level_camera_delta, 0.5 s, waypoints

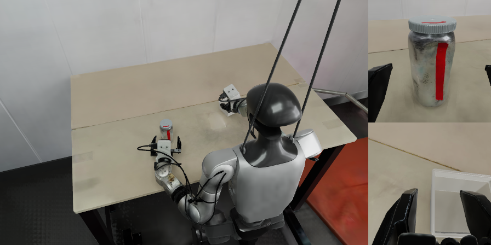R 188 867 903, -35 54 76, 84 -18 51, 40. L -68 866 697, 4 0 100, 100 0 -4, 86. Camera 944, 0 74 67, 100 0 0

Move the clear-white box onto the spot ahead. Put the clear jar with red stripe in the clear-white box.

R495532512500500501486 L497509547498500499490
